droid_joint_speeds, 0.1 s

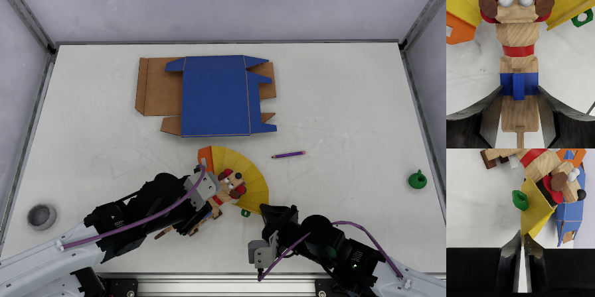R joints 56 49 7 17 -2 -63, 180 -86 87, 48 77 -42, 60 7 80, 2. L joints -52 65 33 -10 2 4, 185 63 97, 42 -61 -67, -83 -56 -1, 40. Camera -25 -3 869, 42 1 -91, 0 -100 -1

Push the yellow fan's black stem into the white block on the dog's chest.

[-0.01, 0.01, 0.03, -0.05, -0.01, -0.01, 1.00, 0.00, 0.00, 0.00, 0.00, 0.00, 0.00, 0.54]
